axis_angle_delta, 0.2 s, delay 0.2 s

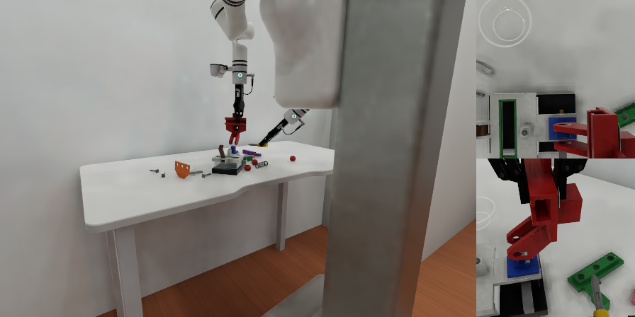R 323 -117 89, 60 34 -72, 50 -87 0, 31. L 369 -20 185, 0 1 -100, 62 -78 0, 23. Camera -428 576 273, 78 -58 -24, -60 -80 0

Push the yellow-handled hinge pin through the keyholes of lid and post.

right position: -1.8 3.8 -0.1; rotation: 0.12 -0.10 0.99 5.3; gripper: 1.8
left position: 0.0 0.0 0.0; rotation: 0.15 -0.74 0.66 0.1; gripper: 1.0
